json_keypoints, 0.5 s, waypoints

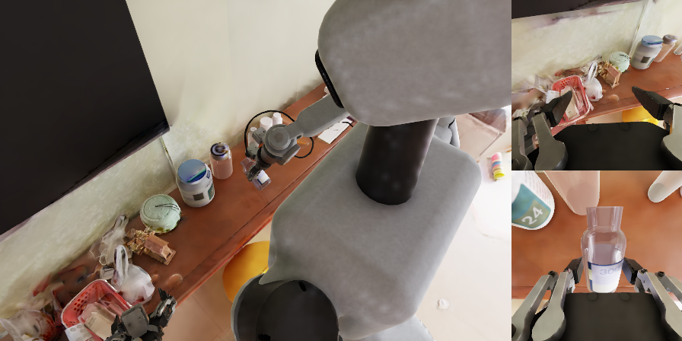R 406 -204 76, 30 -3 -95, -8 -100 0, 63. L 293 343 249, 78 -19 -59, -24 -97 0, 100. Camera -14 269 995, 39 -44 -81, -75 -66 0
{"right": {"points": [369.6, -201.4, 190.8, 408.9, -163.2, 76.3, 402.7, -245.6, 76.5]}, "left": {"points": [199.1, 365.8, 319.7, 278.8, 284.5, 248.5, 307.4, 401.5, 248.7]}}

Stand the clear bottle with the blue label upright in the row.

{"right": {"points": [370.6, -250.1, 180.3, 446.0, -234.5, 85.9, 442.9, -276.1, 85.7]}}
